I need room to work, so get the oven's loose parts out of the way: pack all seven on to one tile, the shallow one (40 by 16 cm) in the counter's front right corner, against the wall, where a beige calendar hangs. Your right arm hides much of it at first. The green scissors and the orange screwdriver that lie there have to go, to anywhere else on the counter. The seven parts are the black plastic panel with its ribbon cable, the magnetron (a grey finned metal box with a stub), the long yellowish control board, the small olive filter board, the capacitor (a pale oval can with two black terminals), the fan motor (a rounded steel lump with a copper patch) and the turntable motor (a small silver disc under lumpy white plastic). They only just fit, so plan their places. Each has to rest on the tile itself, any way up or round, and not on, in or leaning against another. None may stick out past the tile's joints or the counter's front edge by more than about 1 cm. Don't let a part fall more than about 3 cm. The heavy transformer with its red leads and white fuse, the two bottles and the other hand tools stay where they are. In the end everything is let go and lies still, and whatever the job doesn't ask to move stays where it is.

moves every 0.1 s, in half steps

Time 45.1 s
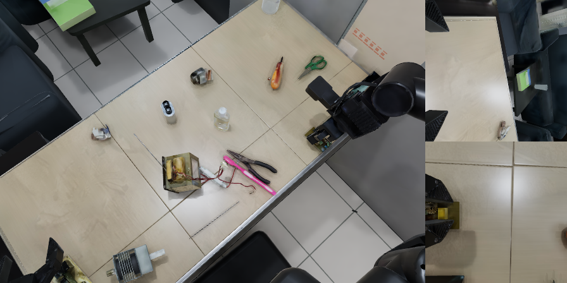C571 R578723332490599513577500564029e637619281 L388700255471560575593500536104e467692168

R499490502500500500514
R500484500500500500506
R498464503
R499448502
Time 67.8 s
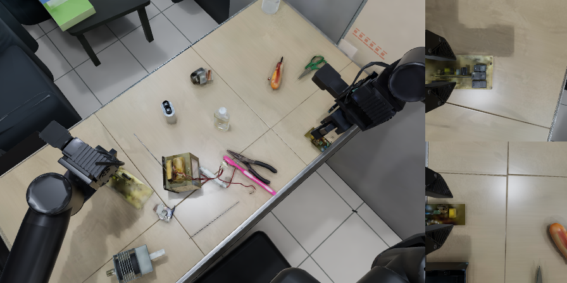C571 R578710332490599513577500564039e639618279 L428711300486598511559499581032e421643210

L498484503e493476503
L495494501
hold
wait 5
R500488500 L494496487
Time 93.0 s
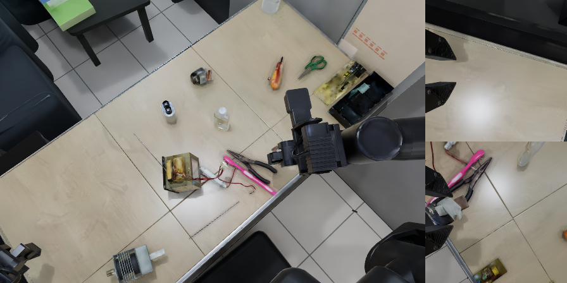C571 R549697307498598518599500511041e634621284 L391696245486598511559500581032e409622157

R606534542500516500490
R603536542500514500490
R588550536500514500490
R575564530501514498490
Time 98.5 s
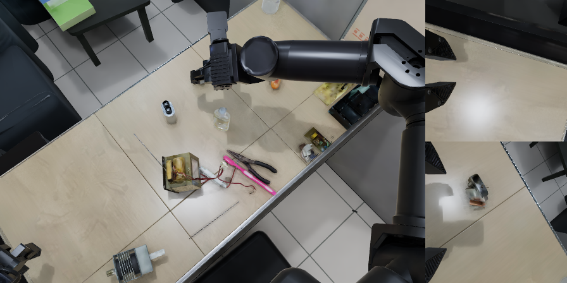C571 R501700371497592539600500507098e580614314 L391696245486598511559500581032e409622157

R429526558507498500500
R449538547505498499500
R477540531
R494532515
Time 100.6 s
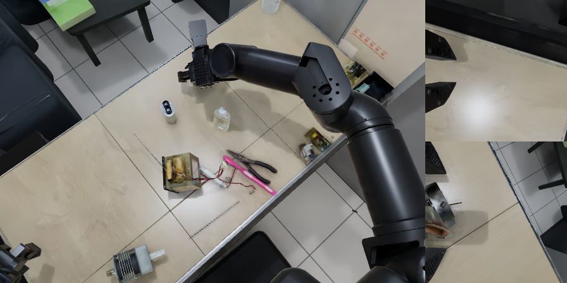C571 R491724385494591542599500514098e556628311 L391696245486598511559500581032e409622157

hold
hold
R498502499500500500460
R500502500500500500460
R500500500500500500460
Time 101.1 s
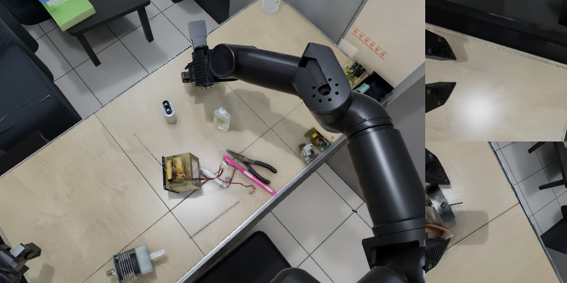C571 R491724385494591542599500514075e555628311 L391696245486598511559500581032e409622157

R500500500500500500460
R500500500500500500460
R500500500500500500460
R500500500500500500460
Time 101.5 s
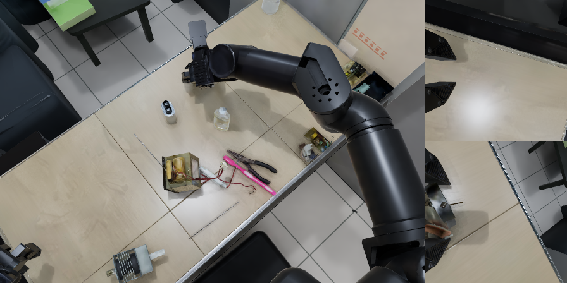C571 R491724385494591542599500514074e556627311 L391696245486598511559500581032e409622157

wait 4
R500486500
R501474498
R513450498502504501490
R524434495502506501490
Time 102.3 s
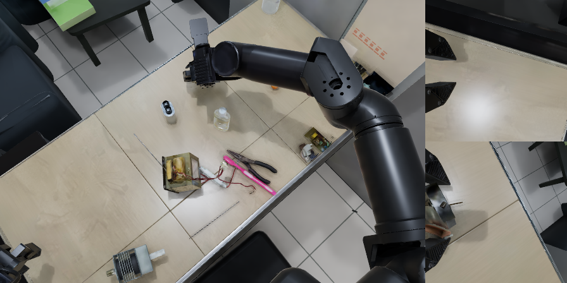C571 R494719384496591542599499513074e561624313 L391696245486598511559500581032e409622157

R551442481501512503490
R574456469502518504490
R594480458501520503490
R599490454499520502490
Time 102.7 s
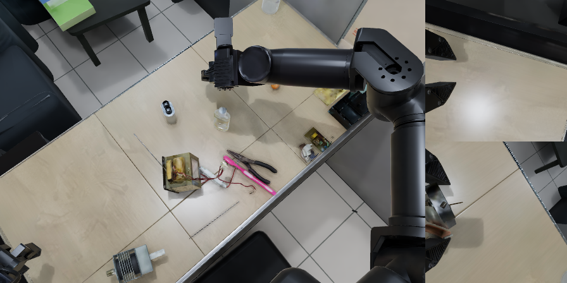C571 R511713377501591542600499499074e581620314 L391696245486598511559500581032e409622157

R602494454499522502490
R604496455501522503490
R604498455499522502490
R605498453500522500490
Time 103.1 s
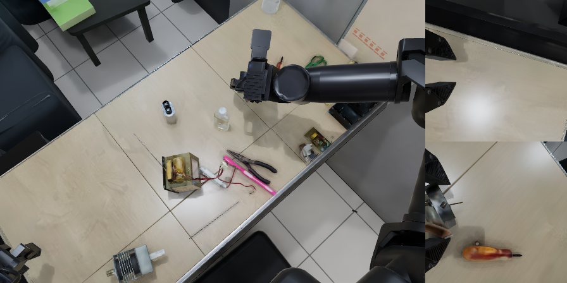C571 R533713368508591542598500483074e601620309 L391696245486598511559500581032e409622157

R604496455502522501490
R605498453499522502490
R605498453499522502490
R604498455502522501490
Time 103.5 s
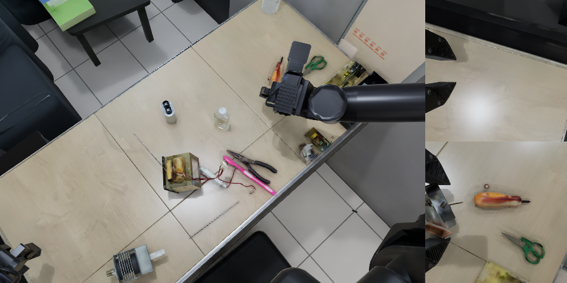C571 R555712358514590540594500467074e619621300 L391696245486598511559500581032e409622157

R604500455500524500490
R607502452499524502490
R606502454499522502490
R608502450500524500490
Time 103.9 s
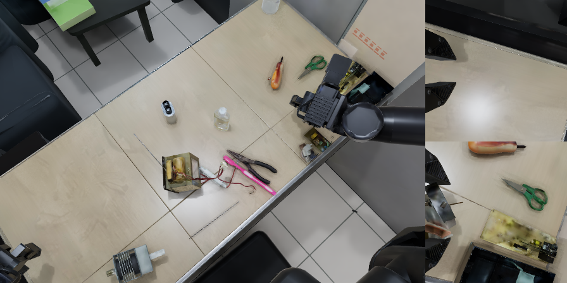C571 R577713349520590537588500452074e633622286 L391696245486598511559500581032e409622157

R594500458500522500490
R581502462499518502490
R556500475500512500490
R539500481500508500490
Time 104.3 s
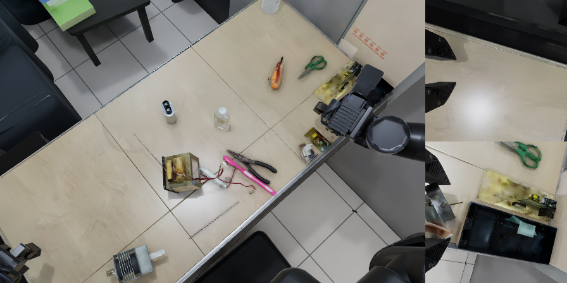C571 R592713342525591534581500442074e641623274 L391696245486598511559500581032e409622157

R517498491
R505498499
R498496503
R498496503
R498496503
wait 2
R499510502
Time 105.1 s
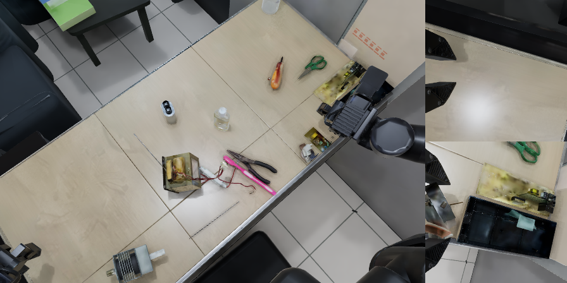C571 R593713342525591534581500441074e642623273 L391696245486598511559500581032e409622157

R499520502
R501534498
R502542497
R503540495
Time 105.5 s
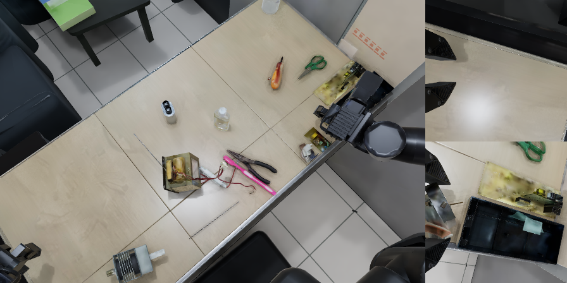C571 R593719342524591535581501441074e640623276 L391696245486598511559500581032e409622157

R505534496
R504524498
R502518497
R501510498
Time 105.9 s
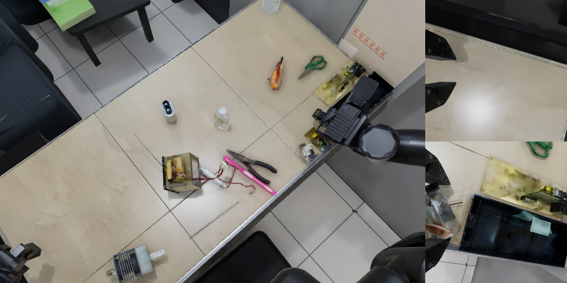C571 R593723342524591535581501441074e639623278 L391696245486598511559500581032e409622157

R501506498
hold
hold
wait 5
R500498500500500500516
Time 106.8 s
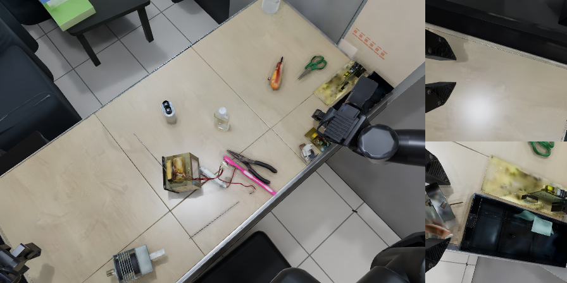C571 R593724342525591534581500441075e639623278 L391696245486598511559500581032e409622157

R500498500500500500516
R500490500500500500514
R501484498500500500507
R500464500
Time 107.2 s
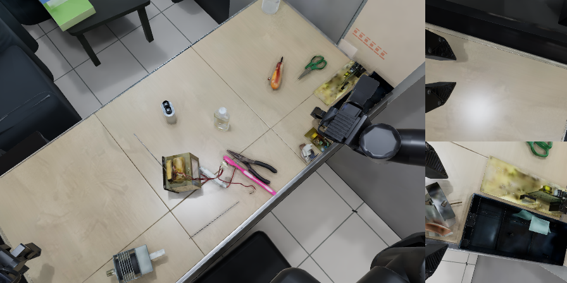C571 R593721341525591534581500441089e640623277 L391696245486598511559500581032e409622157

R499446502
R498436503
R498436503
R498460503
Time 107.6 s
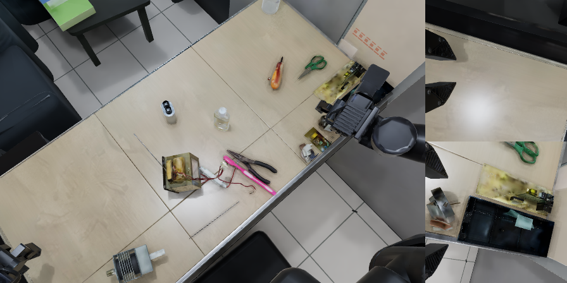C571 R593710341525591534581500441089e642623272 L391696245486598511559500581032e409622157

R498484503
hold
hold
hold
R498488499500500500473
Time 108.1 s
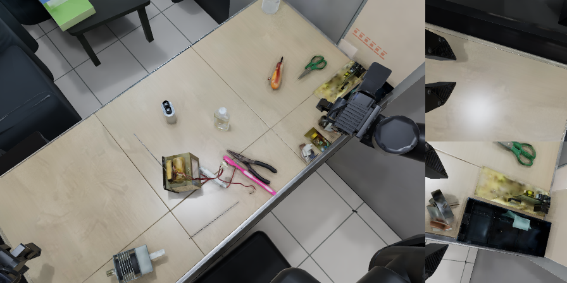C571 R593709341525591534581500441087e643623271 L391696245486598511559500581032e409622157

R496474500500500500473
R470462503499492502478
R446456505499484502491
R414462507499478502500
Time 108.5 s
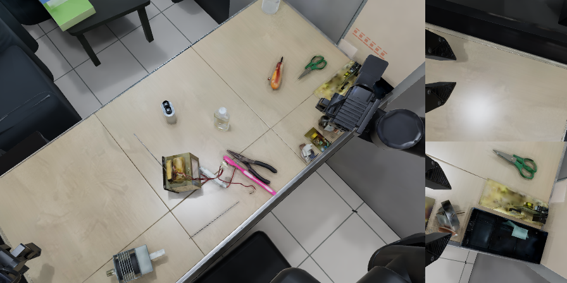C571 R586702341522591534585500447063e641622274 L391696245486598511559500581032e409622157

R393472508498476503500
R382478507498474503500
R384480508499474502500
R384482508497474501500
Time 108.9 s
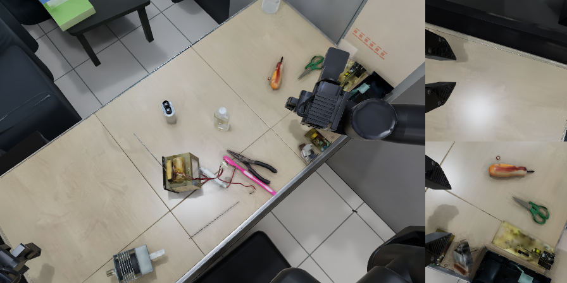C571 R562698342514593535593500463062e632621288 L391696245486598511559500581032e409622157

R384484508497474501500
R385482509497472501500
R385482506497472501500
R383480509499474502500
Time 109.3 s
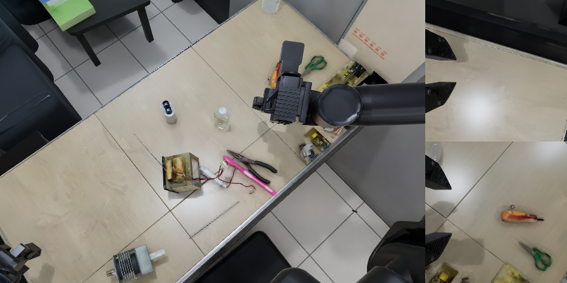C571 R539695343507594534598500482062e617617301 L391696245486598511559500581032e409622157

R384482508497474501500
R384482508497474501500
R383482509497476501500
R384482508497476501500e403464533
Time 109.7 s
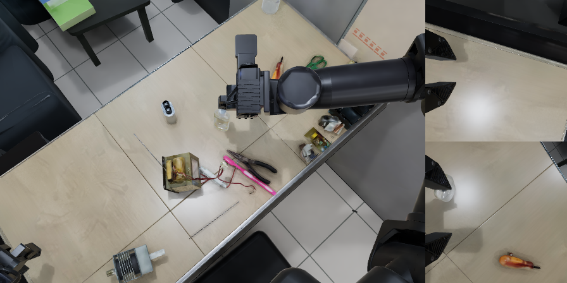C571 R515692344500595532600500500062e599613310 L391696245486598511559500581032e409622157

R384482508497474501500e401462525
R387480510498474499500
R387482510498476499500
R384482508498476499500
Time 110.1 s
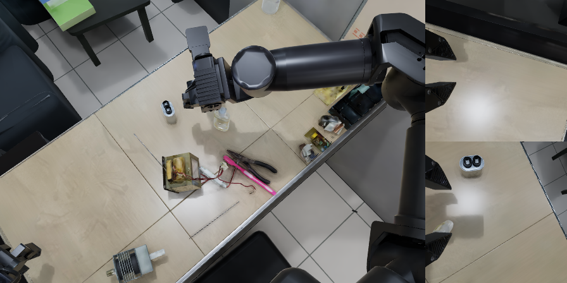C571 R492688345495596529598500519062e578608313 L391696245486598511559500581032e409622157

R385486506497476501500
R393512508496476500500
R401534514497476498500
R437554512497482498500
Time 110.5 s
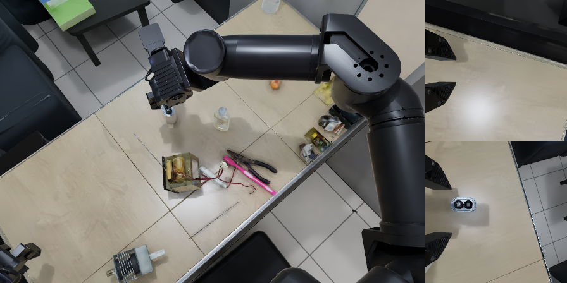C571 R470691346489596525593501537062e558609312 L391696245486598511559500581032e409622157

R470562512498486499500e453546493
R492552509499492497500e476542497
R494540499497494498500
R494520499
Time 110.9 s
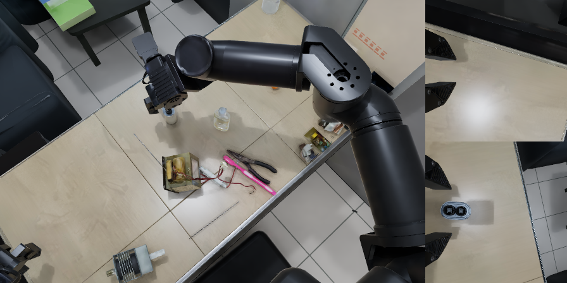C571 R468699348489597524590500543062e552615311 L391696245486598511559500581032e409622157

R500508500
R500504500
R500504500
R500504500
R501504498
hold
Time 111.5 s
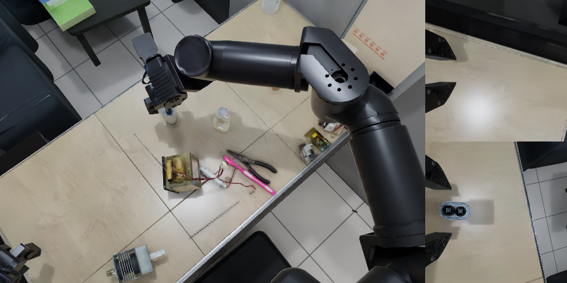C571 R468700348489597524590500543062e552616311 L391696245486598511559500581032e409622157

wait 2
R498516503500506500500
R496528507499510502500
R497546505498508499500
R497556510500506500500
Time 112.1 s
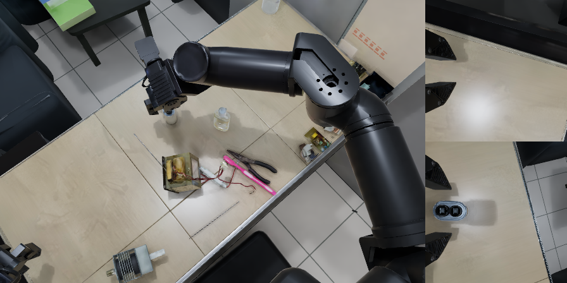C571 R467706350490597524592500539062e550619310 L391696245486598511559500581032e409622157

R496554507
R500546504
R500532504
R501522503
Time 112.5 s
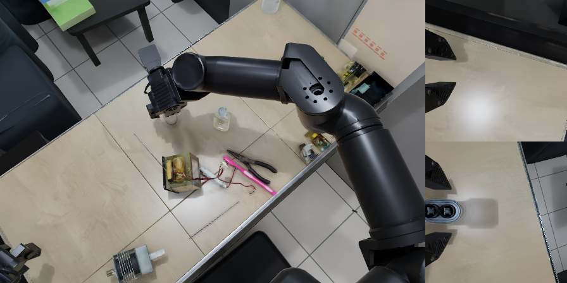C571 R466715351490597524593500538062e547623309 L391696245486598511559500581032e409622157

R499510502
hold
hold
hold
hold
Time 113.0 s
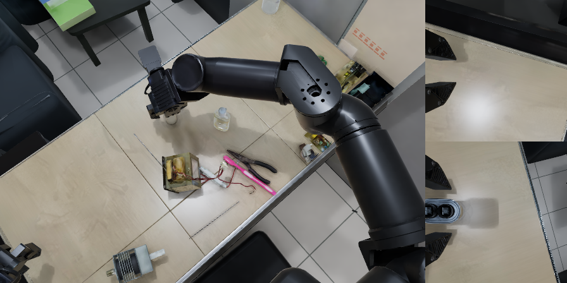C571 R466715351490597524593500538062e546623309 L391696245486598511559500581032e409622157

R500500500500500500460
R500500500500500500460
R500500500500500500460
R500500500500500500466
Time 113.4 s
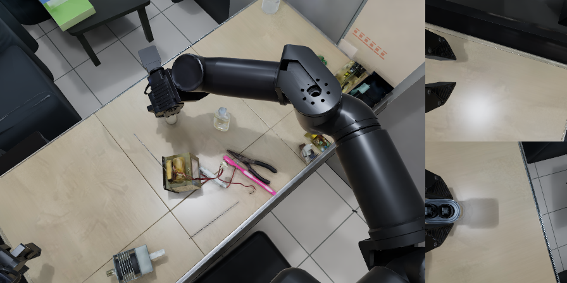C571 R466715351490597524593500538034e546623309 L391696245486598511559500581032e409622157

R500500500500500500467
R500500500500500500467
R500500500500500500467
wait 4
R503488502
R507476504
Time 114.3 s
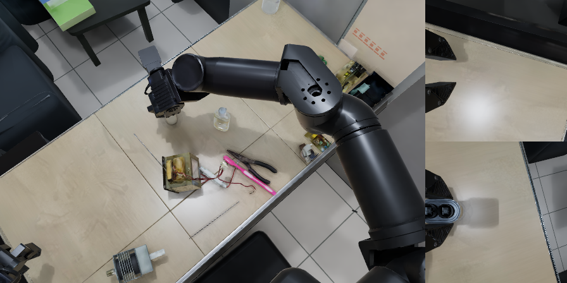C571 R467715351490597524593500538034e548623309 L391696245486598511559500581032e409622157

R530466520
R549462536500498500490
R574470551500496500490
R588476559502494501490
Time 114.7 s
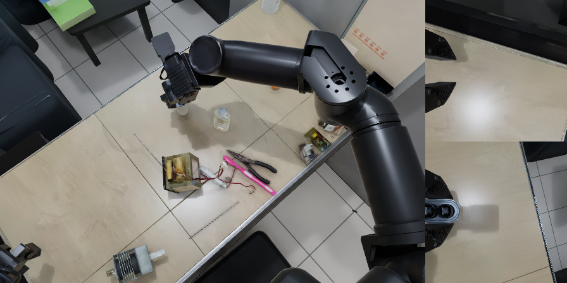C571 R478710358490597523591500541034e556619312 L391696245486598511559500581032e409622157

R599486561502494501490
R599490556502494501490
R605492539500494500490
R607492524500494500490
